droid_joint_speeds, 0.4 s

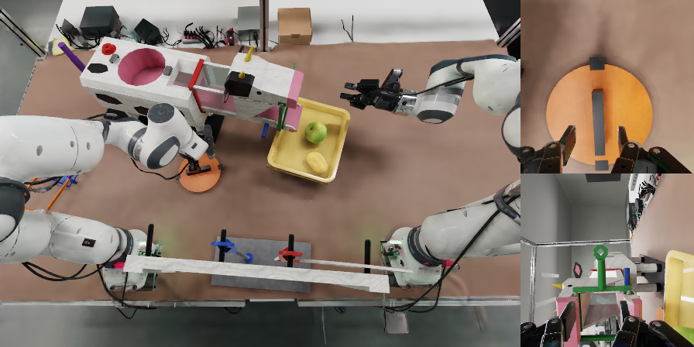R joints 0 9 -1 -141 103 96 -61, 509 -279 274, 25 97 0, -1 0 -100, 47. L joints -13 -7 -28 -156 -8 154 45, 310 275 107, -1 0 -100, -98 -20 1, 46. Camera -85 10 1040, 35 2 -94, 0 -100 -2

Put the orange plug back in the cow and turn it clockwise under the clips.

[0.00, 0.00, 0.00, 0.00, 0.00, 0.00, 0.00, 0.45, 0.02, -0.01, -0.02, -0.01, -0.01, 0.00, 0.00, 0.46]
